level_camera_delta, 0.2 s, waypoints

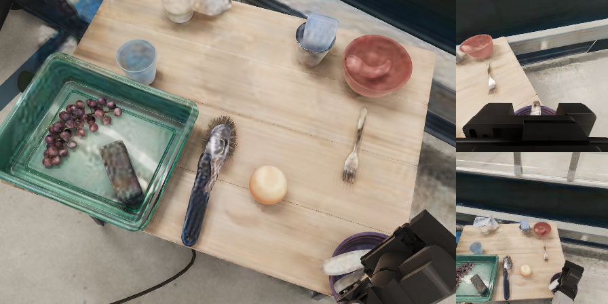R 274 701 103, 52 65 56, 69 8 -72, 25. Camera 756, 0 92 39, 100 0 0

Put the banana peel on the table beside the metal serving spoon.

R492457499501502499475
